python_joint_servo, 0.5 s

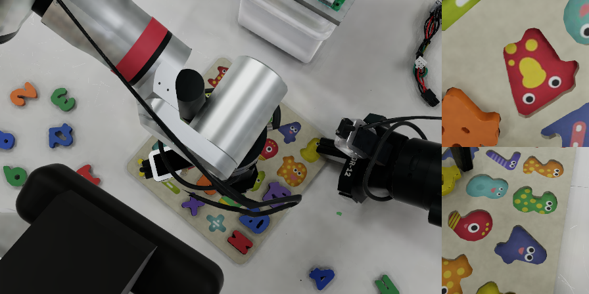R joints -57 -39 55 -44 51 -64 -27, 355 -101 19, -11 81 -57, 99 14 1, 0. L joints -84 30 -91 -92 -119 -67 41, 265 18 18, 0 0 -100, 68 73 0, 46. Camera 148 -45 826, 15 10 -98, 54 -84 0
right.servo_j([-0.993, -0.683, 0.954, -0.772, 0.882, -1.124, -0.463])
right.gripper.move(0.000)
left.servo_j([-1.461, 0.524, -1.583, -1.607, -2.072, -1.176, 0.722])
left.gripper.move(0.046)

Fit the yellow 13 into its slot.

right.servo_j([-1.013, -0.789, 0.985, -0.949, 0.923, -1.101, -0.346])
right.gripper.move(0.040)
left.servo_j([-1.497, 0.560, -1.559, -1.691, -2.047, -1.226, 0.690])
left.gripper.move(0.052)
